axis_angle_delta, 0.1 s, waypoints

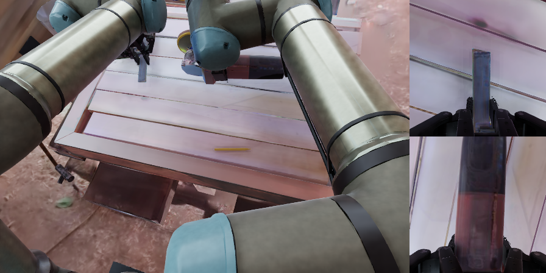R 611 162 164, 12 0 -99, -97 -21 -12, 56. L 622 420 136, 0 -2 -100, -34 94 -2, 24. Camera 152 -27 768, 38 26 -89, 29 -94 -16

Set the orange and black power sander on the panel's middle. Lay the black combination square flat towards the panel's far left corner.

right position: 0.1 0.7 -2.1; rotation: 0.17 0.18 0.97 1.9; gripper: 1.6
left position: 0.1 0.2 -1.4; rotation: -0.05 0.72 -0.69 0.4; gripper: 0.0
